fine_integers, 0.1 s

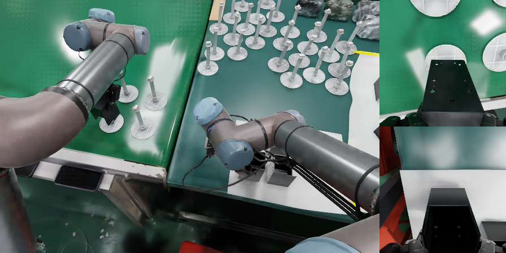R 366 -163 72, -10 -51 -85, 98 -18 0, 63. L 569 367 125, -47 20 -86, -41 -91 1, 63. Camera 9 8 880, 53 4 -85, 2 -100 -4
36577,-16305,7172,21027,17446,-5915,6333,56924,36742,12548,-28705,6142,7866,6315

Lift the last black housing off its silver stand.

36567,-16239,6772,21094,17471,-5746,8732,57016,36738,14817,-28721,6129,7792,2329
